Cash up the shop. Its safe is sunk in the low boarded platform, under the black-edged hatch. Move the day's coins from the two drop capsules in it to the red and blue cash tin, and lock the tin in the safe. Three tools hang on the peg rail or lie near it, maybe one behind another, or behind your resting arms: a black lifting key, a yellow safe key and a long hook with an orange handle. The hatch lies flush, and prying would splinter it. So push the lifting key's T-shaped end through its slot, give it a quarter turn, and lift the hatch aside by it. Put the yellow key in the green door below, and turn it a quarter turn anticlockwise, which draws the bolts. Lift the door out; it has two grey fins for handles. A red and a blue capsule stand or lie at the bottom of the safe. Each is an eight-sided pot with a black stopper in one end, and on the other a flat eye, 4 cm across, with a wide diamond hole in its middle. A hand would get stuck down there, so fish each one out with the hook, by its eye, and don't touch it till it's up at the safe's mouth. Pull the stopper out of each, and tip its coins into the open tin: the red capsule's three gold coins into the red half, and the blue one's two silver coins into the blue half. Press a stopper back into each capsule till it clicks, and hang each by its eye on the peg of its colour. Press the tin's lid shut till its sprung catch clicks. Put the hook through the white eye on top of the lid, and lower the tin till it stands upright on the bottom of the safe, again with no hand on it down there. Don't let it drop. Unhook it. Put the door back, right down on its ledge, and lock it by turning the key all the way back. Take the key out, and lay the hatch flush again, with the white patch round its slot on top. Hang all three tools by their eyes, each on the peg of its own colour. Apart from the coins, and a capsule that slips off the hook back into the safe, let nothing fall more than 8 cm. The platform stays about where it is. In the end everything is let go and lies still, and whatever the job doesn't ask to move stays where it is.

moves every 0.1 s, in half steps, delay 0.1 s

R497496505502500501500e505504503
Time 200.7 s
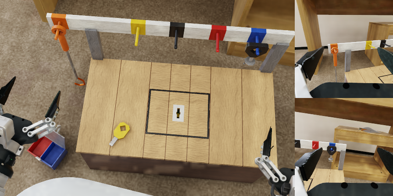C566 R571668305519492598598490480098e540666148 L443669334529498596596500471098e421664173

R490488519506498507500e517518512
R480478538512494516500e536536528
R468468555516492523500e556552544
R454464571517488527500e575562562
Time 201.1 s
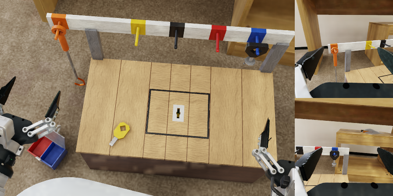C566 R569665310518488598598500482098e544671152 L443669334529498596596500471098e421664173

R438460581515482529500e589564579
R427464588511478530500e602562597
R415470589507474527500e612554611
R404484589499472521500e619538625
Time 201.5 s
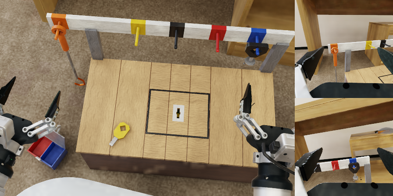C566 R557660326510483598597523494098e562682168 L443669334529498596596500471098e421664173

R403500583491472515500e625520634
R409518576485474506500e626498636
R424538568479476497500e622476635
R451558559474482488500e617456626
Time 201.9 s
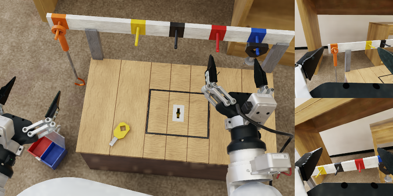C566 R540662342494493600593535508098e586685193 L443669334529498596596500471098e421664173

R485570549471490480500e608436614
R518580541467496475500e598422598
R551576533471502472500e587414580
R582568525472508470500e575412562
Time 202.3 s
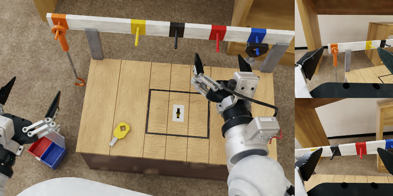C566 R539677351489517598596526506098e606673214 L443669334529498596596500471098e421664173

R599560517472512472500e560416545
R604544512477514475500e549424531
R596532505483514480500e536438520
R579520501488512484500e526452512
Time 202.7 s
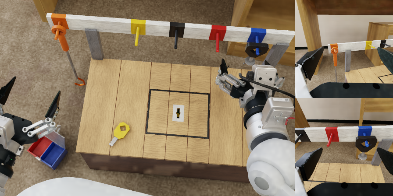C566 R557689354502536593599509495098e618658223 L443669334529498596596500471098e421664173

R548510501493508489500e514472507
R521502501497502495500e505488503
R504500501
hold
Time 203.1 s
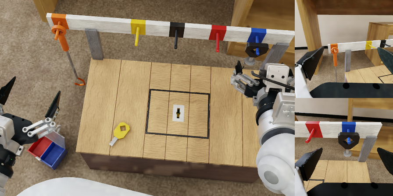C566 R565691354508540591599503490098e621653225 L443669334529498596596500471098e421664173

hold
hold
L528526514485502506460
L557550529467506510460
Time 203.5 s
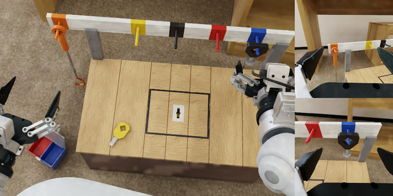C566 R565691354508541591599502490098e621653225 L444671334529501596596500471093e419665174

L579554530460510514464e409536574
L583558527457512517483e398548603
L585564510453514520494
L577562502456514521500
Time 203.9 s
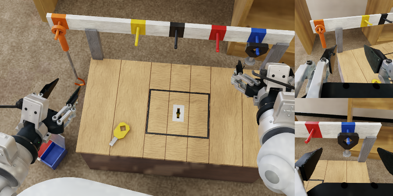C566 R565691354508541591599502490098e621653225 L458686341532535588594501466053e404672191

L567560488456514521500e273438751
L557572472453518528500e290390796
L548592453445518534500e356370811
L533604442440518541500e426378802
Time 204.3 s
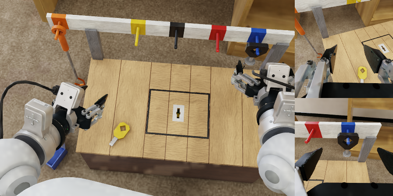C566 R565691354508541591599502490098e621653225 L472696340534560572591498458052e378668229

L516608438439518546500e480392771
L506606439442516547500e522412731
L501586452452514541500e540434680
L504568464462512532500e548448638
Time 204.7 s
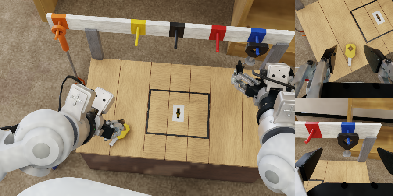C566 R565691354508541591599502490098e621653225 L481713331525587543586500449052e373655271

L501534487483506516500
L500510500497502505500
hold
hold
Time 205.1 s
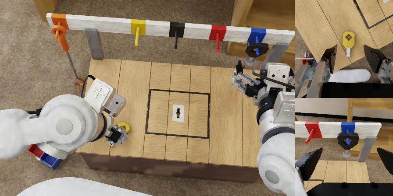C566 R565691354508541591599502490098e621653225 L481720328517593531584503445052e378649286

hold
hold
R501512522500500500476 L505526505
R503524545500500500476 L511552510
R502526551500500500482 L506558507
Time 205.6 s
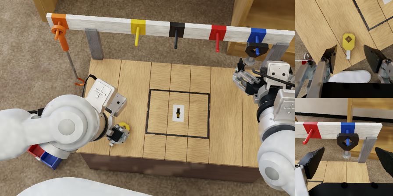C566 R566692357508541591599502490086e620653226 L482723329518593532583503445052e378650286

R501524547500500500495 L504550507e511492520
R501520539 L504536507e509480527
R500518533 L500528508
R497510519 L503524505
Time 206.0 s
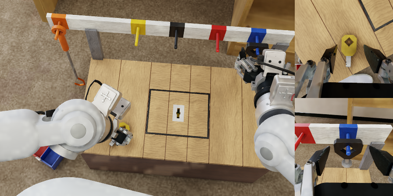C566 R567696366508541591599502490074e617657231 L484732331518593531584503445052e381650289

R496504507 L503522505
R496502501 L500514502e506486517
R496502499 L498506500e502482516
R496500499
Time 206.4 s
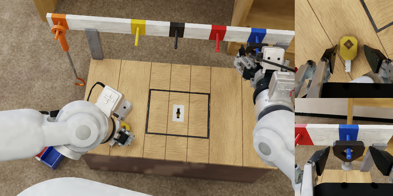C566 R567697367508541591599502490074e617658233 L485735331518593531584502445052e382650291

hold
hold
hold
hold
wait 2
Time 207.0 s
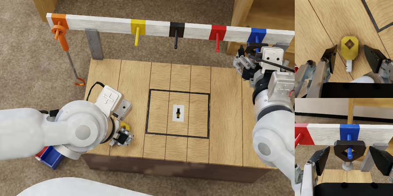C566 R566697367508541591599502490074e617658233 L484735332517593531584503445052e382649291

hold
hold
R500502500500500500460 L502500500500500500460
R500502500500500500460 L502500500500500500460
R500500500500500500460 L500500500500500500460
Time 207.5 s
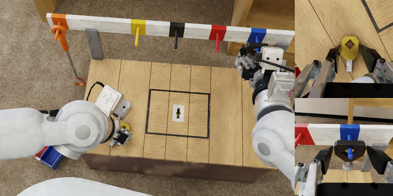C566 R566697367508540591599502490058e617658233 L484735332517593531584503445036e382649291

R502500500500500500460 L500500500500500500470
R502502500500500500460 L502500500500500500470
R502500500500500500460 L502500500500500500470
R501488487 L501476506507496496490
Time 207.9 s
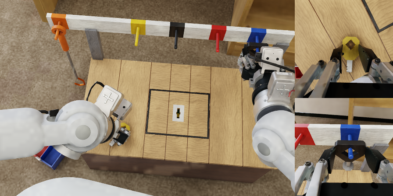C566 R566697367508540591599502490052e617658233 L484735332517593531584503445031e381648291

R503476477 L501450514514494490490
R493478448 L506436525529490483490
R486488425500496500490 L509434535539486476490
R451508436498470500490 L509440527541488475490e471488466
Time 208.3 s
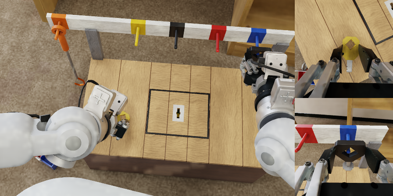C566 R566694360508540591600502490052e619655229 L484724337523585548588503452031e378646288

R426522458500448500490 L507442527541486475490
R426526469500444498490 L510452524542486477490
R431532470497444497490 L509458527543486481490
R430526476500444498490 L512468526541486484490
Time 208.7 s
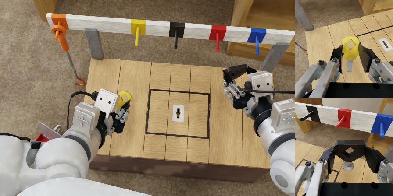C566 R550697351474540588596503527052e623648222 L485710344529559575593502463031e375647282

R431526478500444498490 L512476532544486485490
R431526478500444498490 L512480534544486487490
R427522481502444500490 L511484534543484490490e545580481
R432524484502444500490 L513482536545484489490e549586474
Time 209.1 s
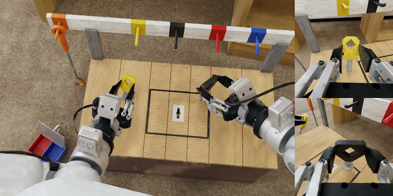C566 R534703345440541568576503565052e624646226 L487702350525527593596502473031e381658282

R437528485500442500490 L508482541547482489490
R457532492500444500490 L507480544547482489490
R475538498500444500490 L509480543545484489490e568578465
R490536502501452498490 L508482539541486492490e565574453
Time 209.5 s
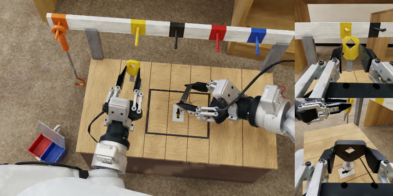C566 R522709341416540536540503592052e619650239 L490695357515491598599499485031e393674278

R494532508501462498490 L499490537535484491490
R495524505500470500490 L497492532527486493490
R495520503500476500490 L502492524520490497490e546538470
R499510506500488500490 L499494515510494500490e525526467
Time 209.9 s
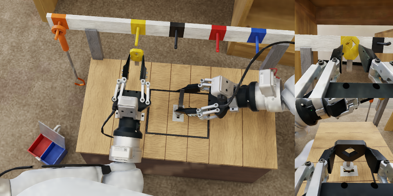C566 R520715340409540511513503599052e612653253 L492692361506467594600496492031e405685273

R500502508 L491504506
R501498504 L494500501
hold
hold
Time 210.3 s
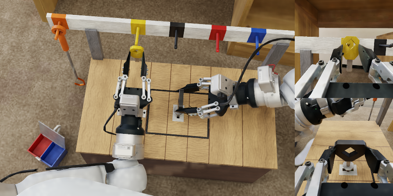C566 R520716341409540508510503599052e610654256 L492692363504465594600496494031e407687270

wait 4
R501504498 L499500506494500499490
R503506497 L498498511487500499490
R503510497 L499494513487498499490e495508470
R503514497 L499492515487498499490e499514463
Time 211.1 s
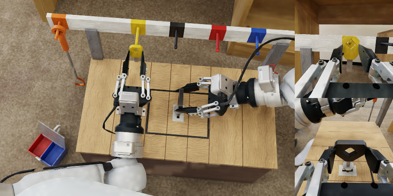C566 R520715341409540508510502599052e610654256 L491692364504470595600496495031e406687269

R501514498 L496498516491498498490
R501512498 L497496515
R501508498 L500502516
R501508498 L500504516e512512483
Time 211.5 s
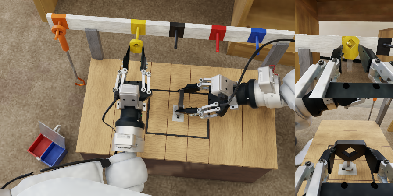C566 R520717341409540508510502599052e609654256 L491692367503475597600496495031e407689265

R500510498 L502502516e514514480
R499510496 L499504513
R501510496 L499504513
R501510498 L501506514
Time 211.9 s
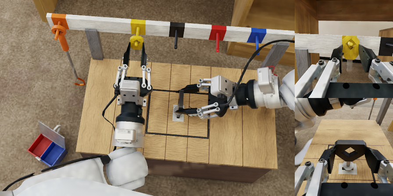C566 R520717341409540508510502599052e609655256 L492692370503475597600496495031e408690263

R501510498 L502508516
R501510498 L501506512e511506493
R501514498 L499504506e508506490
R500516498
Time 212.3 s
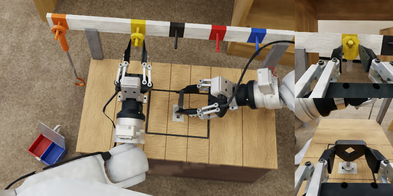C566 R520718341409540508510502599052e609655257 L492693372503475597600496495031e410691264

R499518496
R501518498
R501514498
R501508498
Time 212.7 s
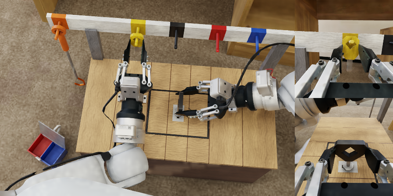C566 R520721341409540508510502599052e608656257 L492694372503475597600496496031e410691263

R500504498
R500504498
R501504498
R501504498
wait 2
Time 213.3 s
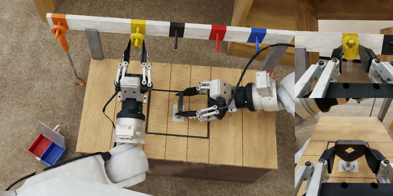C566 R520721341409540508510503599052e608656257 L492694372503475597600496496031e410691263

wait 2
L500500500500500500522
L500500500500500500522
L500500500500500500518
L500500500498500500505
hold
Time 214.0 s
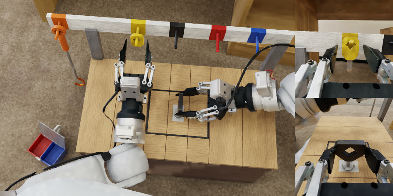C566 R520721341409540508510503599052e608656257 L492694372503475597600496496051e410691263

hold
hold
R500500502502516500490 L499502502484500502500
R501498506502532500490 L501502504470500503500
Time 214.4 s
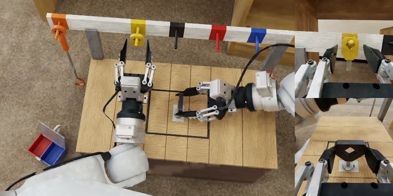C566 R520721341409540510512502599052e609656255 L492694372503478598600496496051e409691263

R500498502500544500490 L505488503461502501500
R500498502500552500490 L505488503453502501500
R502498501500556500490 L505484503451502502500
R506498501500556500490 L505480505453502501500e520506507
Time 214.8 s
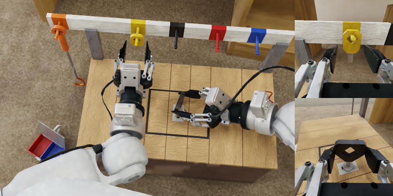C566 R520721342417540539544502590052e615656241 L492697374504511599600499497051e406689264

R506498499500554500490 L503480505453500501500e536512512
R505498497500554500490 L503482505452500499500
R506498499498554500490 L502478508465500500500
R505498497499554502490 L500480508473498500500
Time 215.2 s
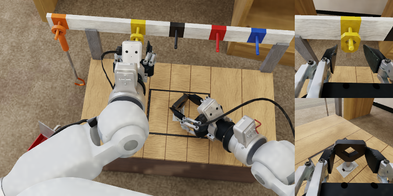C566 R521721342440540569576502565052e616659229 L492697376504545589600500496051e412690267

R504498499500556502490 L503492503484500500500
R502498500500556500490 L501490506e484480537
R500498500498554500490 Le468472537
R502498500500554502490 L500496502
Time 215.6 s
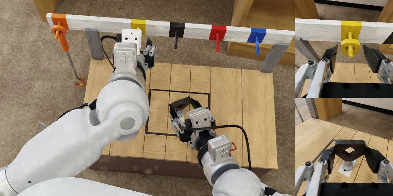C566 R521721341472540587596502529052e609670226 L492695377503554584600499497051e415690272

R502498500500556502490 L506500499
R502500500500556502490 Le484484520
R499500502500532502490 Le482482521
R497500503498510500490
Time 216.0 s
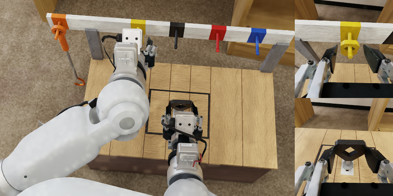C566 R521721340506540592600502493052e593685226 L493695377503554584600499496051e413687275

hold
hold
hold
hold
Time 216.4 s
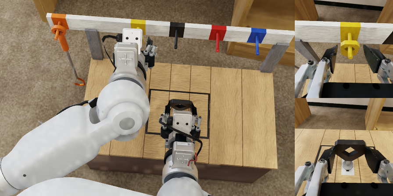C566 R521721341508540591599502490052e590686227 L493695377504554584600500496051e412687276

hold
hold
hold
L500500500500500500460
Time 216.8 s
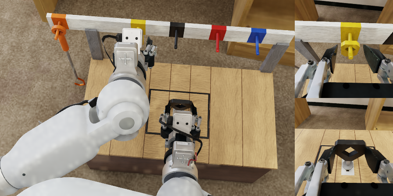C566 R521721341509541591599502490052e590686227 L493695377503554584600500496051e412686277

L500500500500500500460
L500500500500500500460
L500500500500500500468
L500500500500500500468
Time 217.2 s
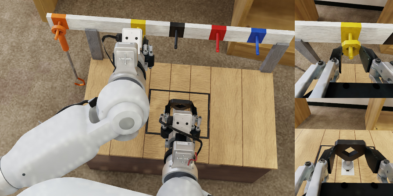C566 R521721341509541591599502490052e590686227 L493695377503554584600500496032e412686277

L500500500500500500468
R500488500 L499492488
R500476502 L498484476
R501454504 L499484455
R505436505 L498488441e480498484
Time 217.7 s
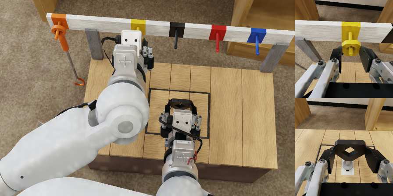C566 R521719340509542591599501490052e591686227 L492693374503554584600500497032e411687275

R544446510 L491504430e465496474
R582466517 L484520428
R614484519 L513534437
R616488519 L545536448
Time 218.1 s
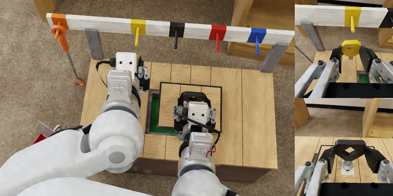C566 R531712342508542591600502490052e598680226 L490695361503554584600500497032e407687270

R618492519 L569538454
R618494520 L572540458e571540460
R618494520 L574542459e574540451
R618496520 L574550457
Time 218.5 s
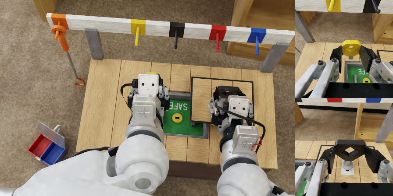C566 R552712346507541591600503491052e611669220 L503701353503553585600500496032e417693265

R596504516 L568556465
R575514513 L562560468e555520462
R539526507 L550558476e545518456
R521530503 L538554478
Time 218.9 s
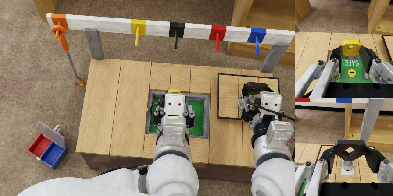C566 R569714348508541591599502490052e617661216 L516711346504553585600499496032e428697259

R506518499 L516530490
R500508498 L505512495
hold
hold
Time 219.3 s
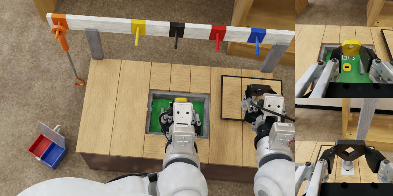C566 R571717349509541591599502489052e616661216 L520717345503554584600500496032e432698256

R498500500502498501523
R498500500502498501523
R501502498500500500520
R503504497500500498507
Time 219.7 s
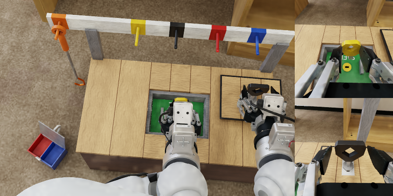C566 R570716349508540591599503490070e616661216 L520717345503554584600500496032e432698256

hold
hold
hold
hold
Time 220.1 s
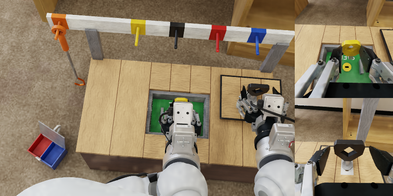C566 R570716349508540591599502490074e617660215 L520717344503554584600500496032e432698256

R497488472 L500530498501500504490
R495474446 L500562498502500508490
R480464425484496502500 L497574495500502510490
R469462415470490503500 L495562495500502508490e502504475
R465448424466486502500 L496534499e505504472
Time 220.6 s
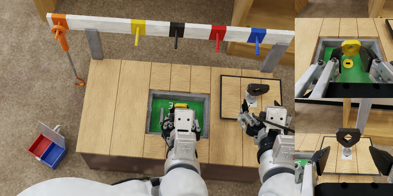C566 R569714337507548587600502491074e620654210 L520727344502553585600504496032e431699255

R467452432461486501500 L497516497
R478458468480492501500 L499498502
R492470500
R499492502
